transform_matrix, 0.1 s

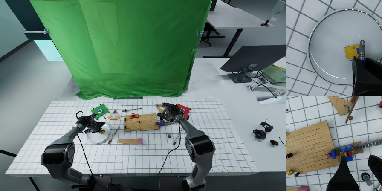R 397 -191 100, 26 7 -96, -14 -98 -10, 45. L 319 313 60, 17 -4 -99, 47 -88 11, 15. Camera -58 -43 899, 65 2 -76, 2 -100 -1
right matrix: 0.955 -0.137 0.265 0.397 -0.160 -0.985 0.066 -0.191 0.252 -0.105 -0.962 0.100; gripper: 0.045
left matrix: 0.869 0.466 0.168 0.319 0.478 -0.878 -0.036 0.313 0.131 0.112 -0.985 0.060; gripper: 0.015

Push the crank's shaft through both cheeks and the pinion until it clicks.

right matrix: 0.943 -0.246 0.223 0.395 -0.269 -0.960 0.079 -0.198 0.194 -0.135 -0.972 0.099
left matrix: 0.868 0.439 0.232 0.339 0.466 -0.881 -0.077 0.284 0.171 0.175 -0.970 0.074; gripper: 0.000
